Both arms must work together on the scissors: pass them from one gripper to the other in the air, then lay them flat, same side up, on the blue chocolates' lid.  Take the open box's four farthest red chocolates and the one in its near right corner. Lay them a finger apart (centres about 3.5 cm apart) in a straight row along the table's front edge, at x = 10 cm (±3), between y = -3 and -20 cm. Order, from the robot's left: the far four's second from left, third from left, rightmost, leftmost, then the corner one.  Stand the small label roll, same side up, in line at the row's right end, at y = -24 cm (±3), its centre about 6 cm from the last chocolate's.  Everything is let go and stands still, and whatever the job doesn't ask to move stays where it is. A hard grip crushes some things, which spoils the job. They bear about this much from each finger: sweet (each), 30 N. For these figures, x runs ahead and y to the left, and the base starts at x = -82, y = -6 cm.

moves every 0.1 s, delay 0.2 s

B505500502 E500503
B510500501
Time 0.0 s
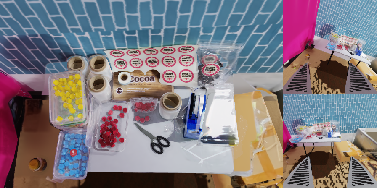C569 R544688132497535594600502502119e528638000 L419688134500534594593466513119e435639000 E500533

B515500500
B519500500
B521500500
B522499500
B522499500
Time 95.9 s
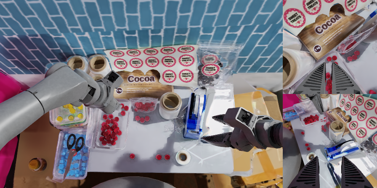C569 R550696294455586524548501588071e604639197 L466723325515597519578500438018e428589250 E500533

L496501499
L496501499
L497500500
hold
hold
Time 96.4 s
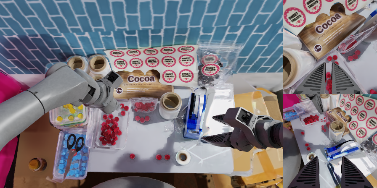C569 R550696294455586524548501588071e604639197 L465723325514597519578500438018e429589250 E500533

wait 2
L499509500500502499500
L498518500500504499500
L500518501
L501515501
L502512501
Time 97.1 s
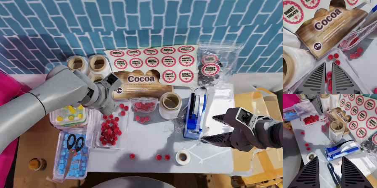C569 R550696294455586524548501588071e604639197 L464728325515597518576500435018e429592251 E500533

L502511501
L503506502
L503505502
L502506502
L502507502
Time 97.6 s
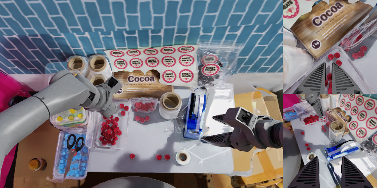C569 R550696294455586524548501588071e604639197 L464733324515597517576500435018e430595251 E500533

L502504502
L505501502
L506500502
L507499502
L508499502
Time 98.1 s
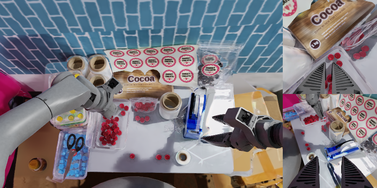C569 R550696294455586524548501588071e604639197 L464735324515597517576500435018e431597251 E500533

L506499502
L504499500
L503499500
L504499500
L504499501
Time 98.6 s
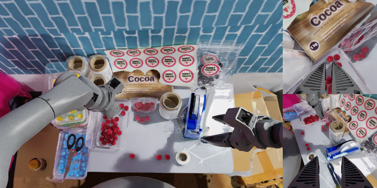C569 R550696294455586524548501588071e604639197 L465735325515597518576500435018e432597251 E500533

L502499500
hold
hold
hold
hold
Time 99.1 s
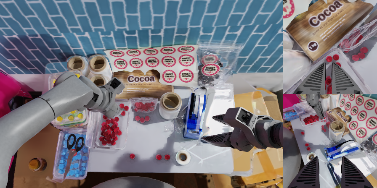C569 R550696294455586524548501588071e604639197 L466735325515597518576500435018e432597251 E500533

L502500502500505501500
L503500503500509502500
L502501504501510503500
L503501503501511503500
L502501503500511503500
L503500504500511503500
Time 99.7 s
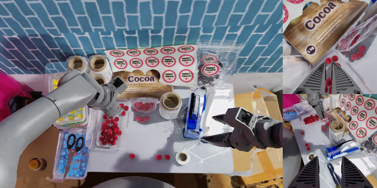C569 R550696294455586524548501588071e604639197 L467734326515598516567502426018e436598251 E500533

L502501503501507502500
L501501501
L498501500
L498500502
L498500502
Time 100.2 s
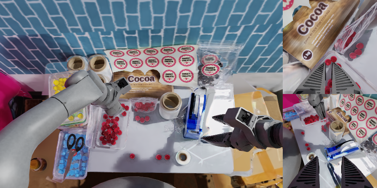C569 R550696294455586524548501588071e604639197 L468735326514598514559503420018e440600250 E500533

L498501502
hold
hold
hold
hold
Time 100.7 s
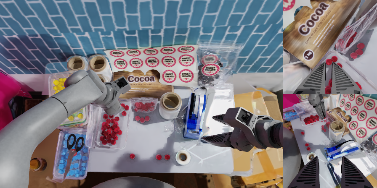C569 R550696294455586524548501588071e604639197 L468735327514598515559504420018e440600250 E500533

hold
L500500499500503501500
L500500499500505501500
L502499499500506501500
L502499499501507501500
L503499499501507501500
L502498499500507502500
L502498499500507502500
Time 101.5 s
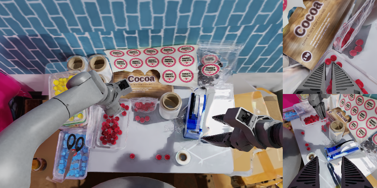C569 R550696294455586524548501588071e604639197 L468735327513598514550506414018e441600250 E500533

L503498500501507501500
L502499500501506501500
L502499499500506501500
L502499498500507502500
L502499499501507502500
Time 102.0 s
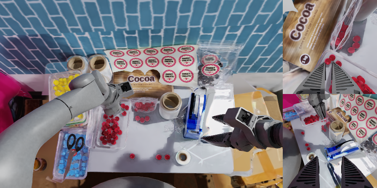C569 R550696294455586524548501588071e604639197 L468735326512598513539508408018e443599250 E500533

L504499500501504500500
L504499501
L503498503
L503499503
L502500501
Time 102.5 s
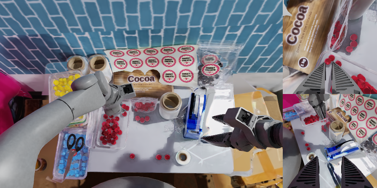C569 R550696294455586524548501588071e604639197 L469734327511598514533509406018e443599249 E500533

hold
hold
hold
L501500500501500501500
hold
L502500500502500501500
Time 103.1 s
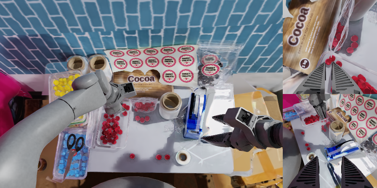C569 R550696294455586524548501588071e604639197 L470735328511598514533510406018e444599249 E500533

L501499501503500501500
hold
hold
hold
hold
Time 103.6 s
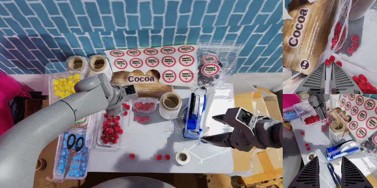C569 R550696294455586524548501588071e604639197 L470735328510598517532513406018e444598249 E500533

hold
hold
L500500500500500500495
L500500500500500500495
L500500500500500500494
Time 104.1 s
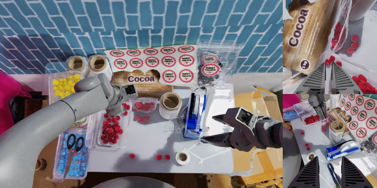C569 R550696294455586524548501588071e604639197 L470734328510598517532513406017e443598249 E500533

hold
hold
hold
hold
hold
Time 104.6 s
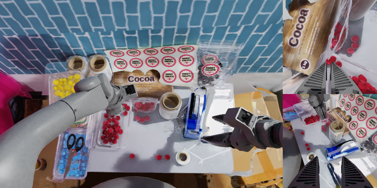C569 R550696294455586524548501588071e604639197 L470734328510598517532513406011e443597249 E500533

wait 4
L497500499
L494500498
L494500498
L495499498
L495499498
L495499499
L497500500
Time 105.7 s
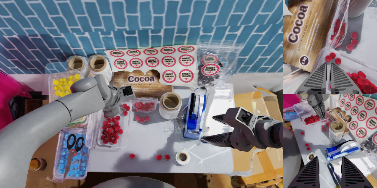C569 R550696294455586524548501588071e604639197 L467734326509598517533513406011e441596250 E500533

hold
hold
hold
hold
hold
hold
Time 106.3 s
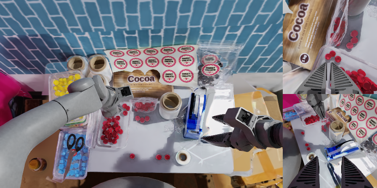C569 R550696294455586524548501588071e604639197 L466734326510598517532513406011e440595250 E500533

L501498501501507503509
L502496501502514505509
L506494501503518506505
L506494501502519507500
L506495501502519507500
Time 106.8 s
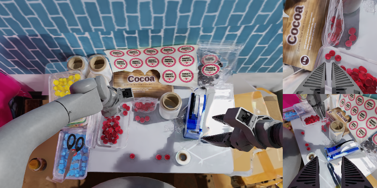C569 R550696294455586524548501588071e604639197 L466733327507598518517517403018e442594249 E500533

L506495503503518506500
L506496502501510503500
L507498503500503501500
L504499504
L504501502
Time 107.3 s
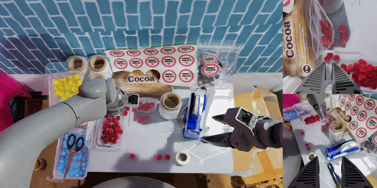C569 R550696294455586524548501588071e604639197 L469731328504598519495519402018e446593248 E500533

L504501502
L503501502
hold
hold
hold
